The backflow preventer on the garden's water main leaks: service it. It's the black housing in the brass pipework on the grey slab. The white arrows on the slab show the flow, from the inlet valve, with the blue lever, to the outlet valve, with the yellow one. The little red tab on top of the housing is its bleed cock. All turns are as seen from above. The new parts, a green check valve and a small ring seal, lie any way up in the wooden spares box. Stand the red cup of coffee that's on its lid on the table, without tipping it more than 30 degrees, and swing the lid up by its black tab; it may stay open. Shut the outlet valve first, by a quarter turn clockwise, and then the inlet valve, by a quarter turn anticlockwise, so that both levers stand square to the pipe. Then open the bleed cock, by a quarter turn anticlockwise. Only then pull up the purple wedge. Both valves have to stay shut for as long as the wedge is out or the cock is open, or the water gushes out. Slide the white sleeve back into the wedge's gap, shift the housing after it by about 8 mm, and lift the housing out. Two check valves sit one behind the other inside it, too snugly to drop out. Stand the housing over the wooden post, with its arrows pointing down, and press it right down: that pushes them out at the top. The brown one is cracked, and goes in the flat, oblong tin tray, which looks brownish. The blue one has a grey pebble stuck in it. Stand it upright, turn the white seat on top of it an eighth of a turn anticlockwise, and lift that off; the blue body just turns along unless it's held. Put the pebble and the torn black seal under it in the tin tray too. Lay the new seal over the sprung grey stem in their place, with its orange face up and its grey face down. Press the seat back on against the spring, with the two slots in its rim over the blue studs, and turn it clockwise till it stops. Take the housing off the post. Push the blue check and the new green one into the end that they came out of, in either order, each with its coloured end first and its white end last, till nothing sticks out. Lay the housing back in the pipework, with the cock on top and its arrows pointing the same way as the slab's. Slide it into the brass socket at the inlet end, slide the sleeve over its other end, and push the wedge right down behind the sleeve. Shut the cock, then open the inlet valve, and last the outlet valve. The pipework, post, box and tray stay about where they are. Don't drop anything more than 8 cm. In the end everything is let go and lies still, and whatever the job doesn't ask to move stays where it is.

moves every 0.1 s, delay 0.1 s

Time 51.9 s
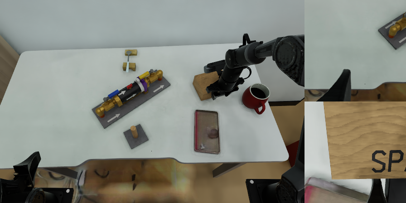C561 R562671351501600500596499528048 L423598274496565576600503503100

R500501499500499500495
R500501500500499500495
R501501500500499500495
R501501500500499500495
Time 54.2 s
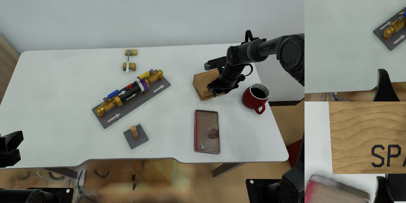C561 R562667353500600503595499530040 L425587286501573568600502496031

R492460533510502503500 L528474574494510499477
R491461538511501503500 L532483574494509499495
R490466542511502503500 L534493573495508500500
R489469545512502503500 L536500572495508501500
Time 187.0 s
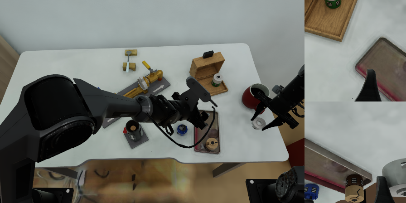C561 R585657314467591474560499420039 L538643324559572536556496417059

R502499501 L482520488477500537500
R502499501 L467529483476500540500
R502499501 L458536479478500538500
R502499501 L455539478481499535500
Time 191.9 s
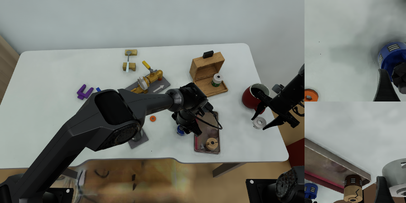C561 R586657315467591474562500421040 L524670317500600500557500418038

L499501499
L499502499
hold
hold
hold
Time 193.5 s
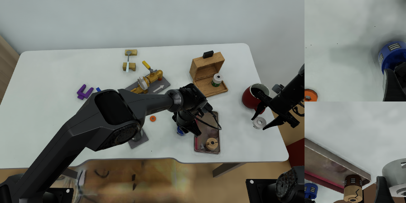C561 R586657315467591474562500421040 L524671317500600500557500418027

L500499500500500500495
L500500500500500500495
L500500500500500500495
L500499500500500500508
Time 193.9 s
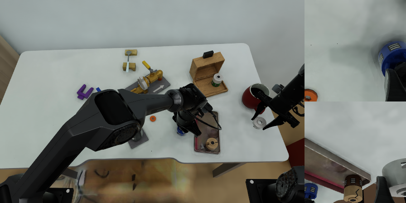C561 R586657315467591474562500421040 L524671317500600500557500418025

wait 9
L500497500
L500494500
L500486500
L500479500
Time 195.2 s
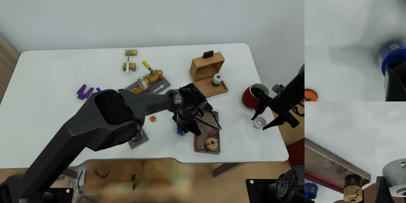C561 R586657315467591474562500421040 L524670317500600500557500418025

L507472503501501498500
L513468504502501496500
L527473509505502493500
L539477513507503489500
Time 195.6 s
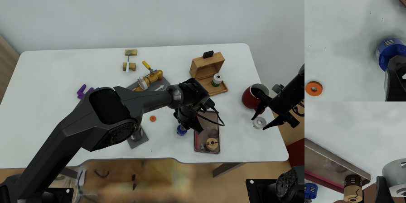C561 R586657315467591474562500421040 L525664318502600501557500418025

L548485515508504487500
L549495515508505487500
L548505515509505487500
L548510515509505486500
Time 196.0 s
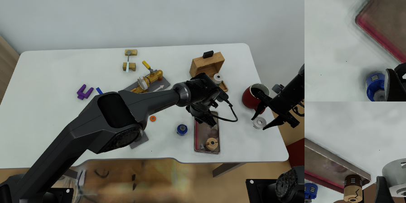C561 R586657315467591474562500421040 L538660323514599509555500417025

L544515514508505487500
L540519513508504489500
L528524509505503492500
L519527504503502495500
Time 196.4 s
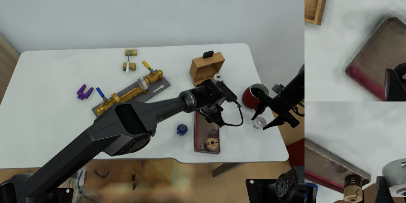C561 R586657315467591474562500421040 L550667327526595516553500415025

L511524502502502497500
L509520501502502497500
L508511501502502497500
L508505502502502497500
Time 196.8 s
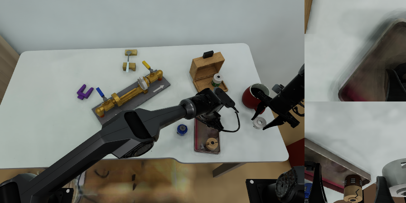C561 R586657315467591474562500421040 L552677328527595516552500415025

L508499502502501497500
L508496502502501497500
L507496502
L506496501
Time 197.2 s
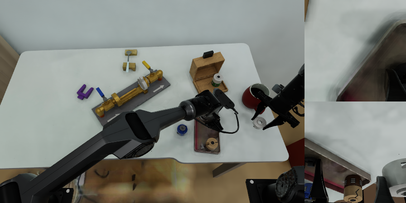C561 R586657315467591474562500421040 L552679328528595517552500414025

L506496501
L506496501
L505496501
L505496501
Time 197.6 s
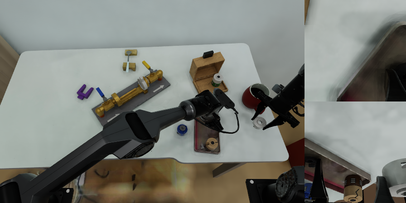C561 R586657315467591474562500421040 L552679328528594517552500414025

L505497500
L505497500
L505497500
L505497500
L505497500
L504497500
L504497500
L504497500
L504497500
L504497500
L504497500
L504497500
L503497500
L503498500
L503498500
L503498500
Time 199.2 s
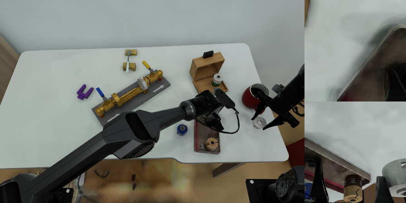C561 R586657315467591474562500421040 L553678328529594518552500414025

L503498500
L503498500
L503497500
L502498500500501500514
L502499500500501500512
L501496500500501500507
L500494499
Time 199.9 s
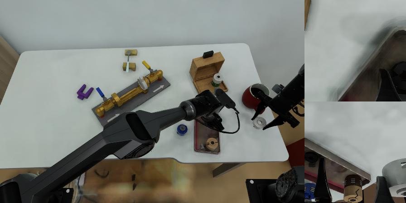C561 R586657315467591474562500421040 L553678328529594518552500414037

L499481499
L498467499
L487463504498498502500
L475466509497496504500
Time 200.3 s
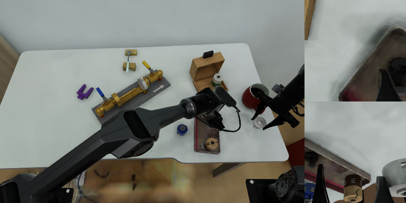C561 R586657315467591474562500421040 L553673328529594517552500414037

L452481515495492508500
L434494519493489510500
L423500517491488511500
L420500516492487510500
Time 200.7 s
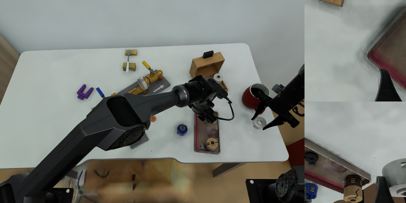C561 R586657315467591474562500421040 L538667331519597514557500418037

L421497510492487509500
L424496502492488508500
L428497495492489508500
L431498491492489507500
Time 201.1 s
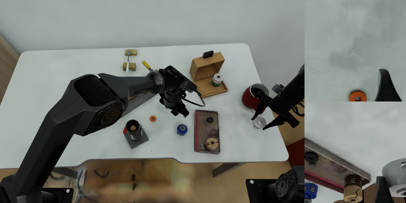C561 R586657315467591474562500421040 L512667334506600506568501426037

L451502492494492505500
L468505494496494503500
L487503497499497501500
L495501499
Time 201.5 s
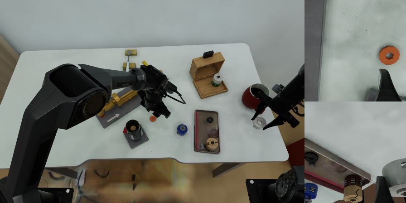C561 R586657315467591474562500421040 L496667331499600500573501432037

L499498501
L500498501
L499498500
L499498500
L499498501
L499498501
L499498500
L499498500
L499498500
L499498500
L499498500
hold
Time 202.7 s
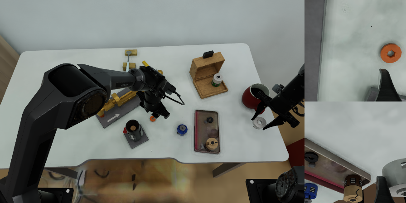C561 R586657315467591474562500421040 L496668331499600500574501432037

hold
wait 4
L500507500
L499514501
L499525501499499500500
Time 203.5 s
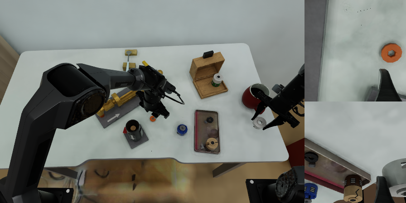C561 R586657315467591474562500421040 L495667331500600501574501433037

L498535501
L499534501
L502528502
L505518503
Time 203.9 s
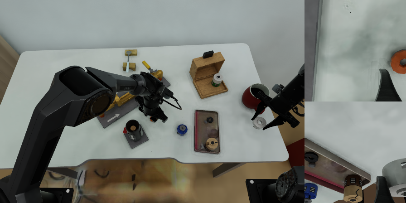C561 R586657315467591474562500421040 L494677330498600499575501433037

L505512504
L504507504
L504504503
L504502503
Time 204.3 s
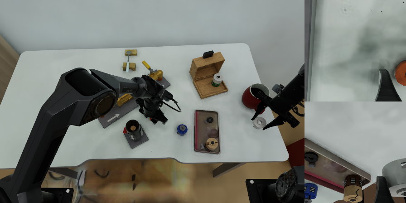C561 R586657315467591474562500421040 L494680330499600499575500433037

L504502503
L504502503
L503502502
L503502502
L503503502
L503503502
L503502502
L503502502
L503502502
L503502502
L503503502
L503502502
L502501501
L502501501
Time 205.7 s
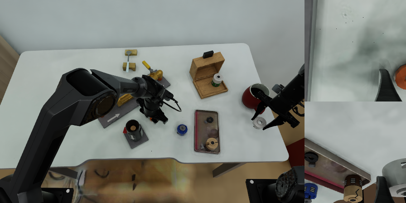C561 R586657315467591474562500421040 L494681331499600500575500433037

hold
hold
hold
hold
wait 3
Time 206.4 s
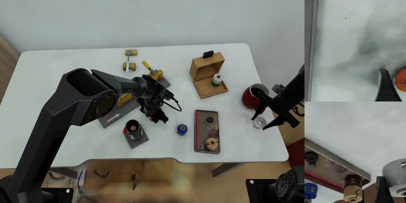C561 R586657315467591474562500421040 L495681332499600500575500434037

hold
L499501499500500500495
L499502499500500500495
L499502499500500500495
L499501499500500500495
L499501499500501500495
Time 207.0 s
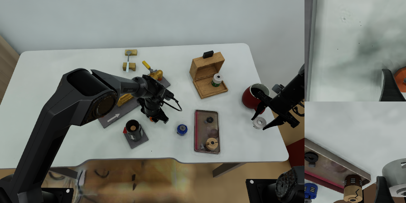C561 R586657315467591474562500421040 L495681331500600500575500434031

L499502499500501500495
L498502499500501500495
L498501499500500500495
L498501499500500500495
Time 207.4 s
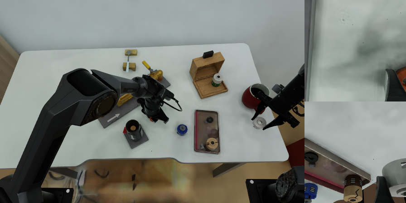C561 R586657315467591474562500421040 L495681332500600500575500434025

L498502499500500501495
L498502499500500501495
L498501499500500500508
L498501499
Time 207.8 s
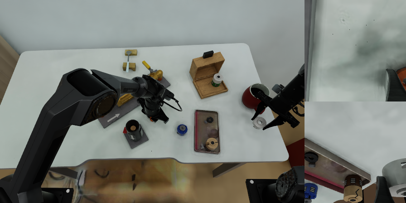C561 R586657315467591474562500421040 L495681332500600500575500434025

L498502499
L498502499
L498502499
L498501499
L498501499
L498502499
L498501499
L498501499
L498502499
L498502499
L498501499
L498501499
L498502499
L498502499
L498501499
L498501499
L498501499
L498502499
L498501499
L498501499
L498496499
L498491499
L497481499
L498470499
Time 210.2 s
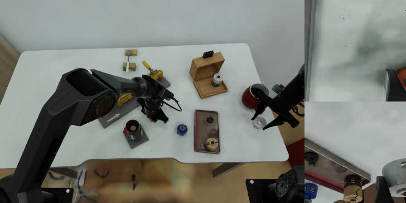C561 R586657315467591474562499421040 L495680331500600500575500434025

L503461497500501501500
L507458493499503501500
L525458483499507501500
L542457475499511501500
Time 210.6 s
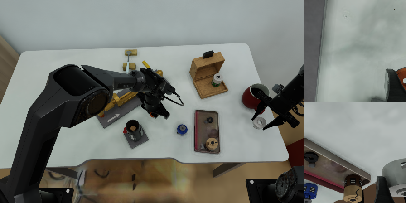C561 R586657315467591474562500421040 L497670331501600501574500433025

L560465468500514500500
L568473465500515499500
L558491469500513500500
L545508474499510501500
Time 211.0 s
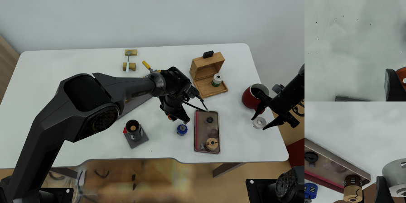C561 R586657315467591474562499421040 L516660323502600501563500422025

L523515483499505502500
L509514492
L502506497
hold
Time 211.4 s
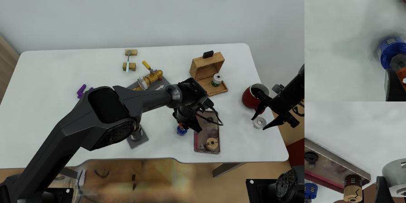C561 R586657315467591474562499421040 L523666318501600500557499418025

L502496500
L502496500
L501497500
L502496500
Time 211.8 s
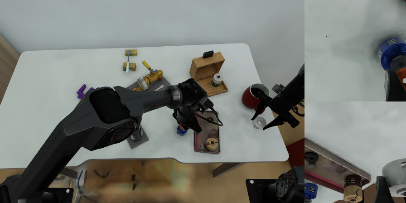C561 R586657315467591474562499421040 L524666318501600500558499418025

L502496500
L502496500
L501497499
L501497499
L500498499
L500498499
L500498499
L500498499
L500498499
L500498499
L500498499
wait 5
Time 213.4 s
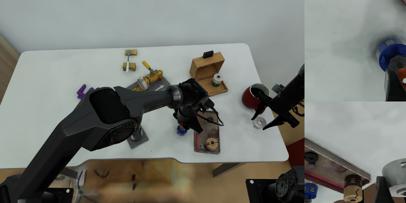C561 R586657315467591474562499421040 L524665317501600500558499418025

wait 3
L500502500
L500505500
L501507500
L501508500
L501508500
L501507500
L501505500
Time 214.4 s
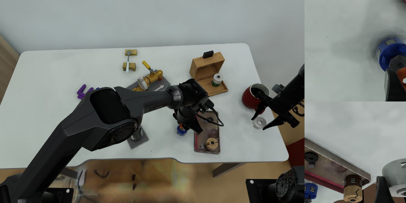C561 R586657315467591474562499421040 L524666317501600500558499418025

L501504500
L501504500
L501504500
L501504500
L501504501
L501504501
L501503501
L501503501
L501502501
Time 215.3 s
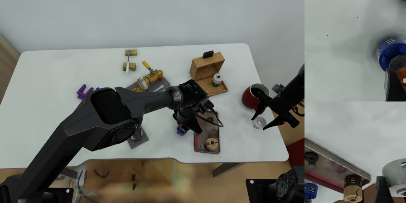C561 R586657315467591474562499421040 L524667317500600499558499418025

L501502501
L501503501
L501502501
L501502501
L501502501
L501502501
L501502501
L501502501
L501502501
L501502501
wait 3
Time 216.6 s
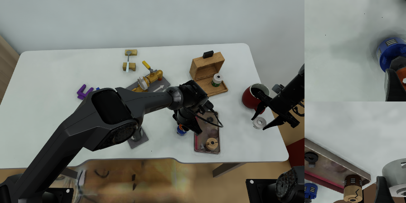C561 R586657315467591474562499421040 L524667317500600499558499418025

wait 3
L501501501
L500503500
L500507500
L500510500
L500510500
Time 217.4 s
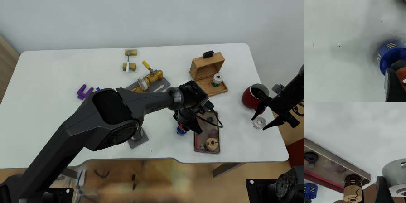C561 R586657315467591474562499421040 L524668317501600500558499418025

L500508501
L500504501
hold
hold
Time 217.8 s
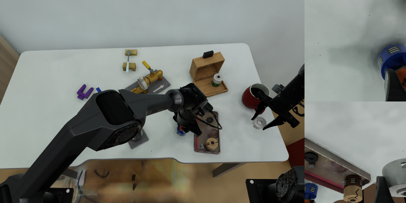C561 R586657315467591474562499421040 L524671317500600500558499418025

hold
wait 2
L500500500500500500535
L500500500500500500535
L500496500500500500522
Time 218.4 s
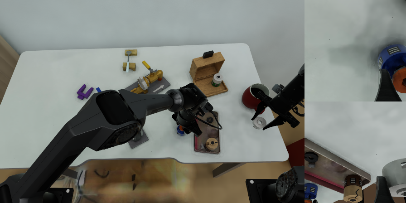C561 R586657315467591474562499421040 L524671317500600500558499418046

L499491500
L505475503502500496500
L511459505505500492500
L524450510511501480500
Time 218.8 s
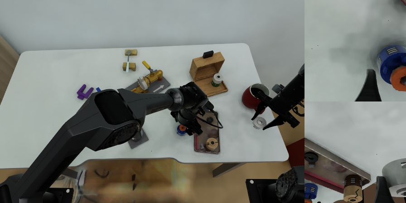C561 R586657315467591474562499421040 L525668318503600501558499418058

L534449513517501470500
L533456510521502463500
L528462505523502461500
L510475496523501462500
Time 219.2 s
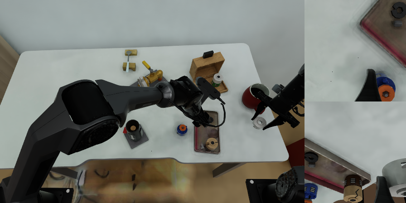C561 R586657315467591474562499421040 L534653323533592520556497417058

L496485490522499464500
L477504483519498471500
L465518480517498477500
L458534479513497486500
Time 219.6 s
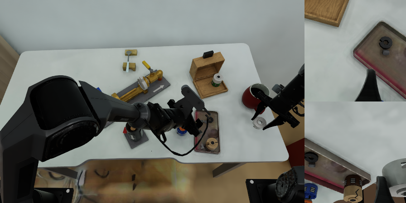C561 R586657315467591474562499421040 L531651319563568538555496417058

L455547479510497492500
L463546483505498498500
L472539487503498500500
L484521494
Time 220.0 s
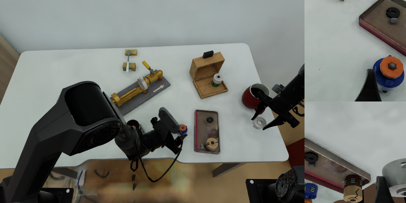C561 R586657315467591474562499421040 L519666312567558545556499417058

L491509498
L494502500
L495501500
L495502499
